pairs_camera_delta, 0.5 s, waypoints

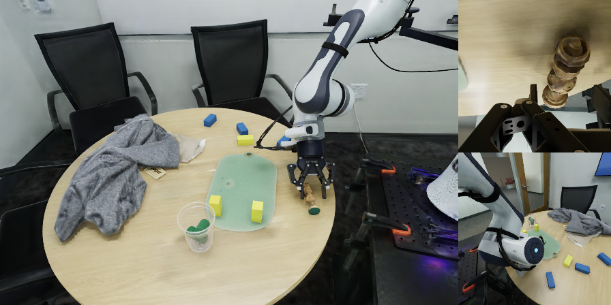R 245 128 806, 3 99 -10, 100 -3 -1, 60. Camera 651, -3 -77 -64

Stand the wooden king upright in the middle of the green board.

position x=-2 y=+6 z=+11 rotation rx=+0.3 ry=+0.3 rz=-0.2 grip=-1
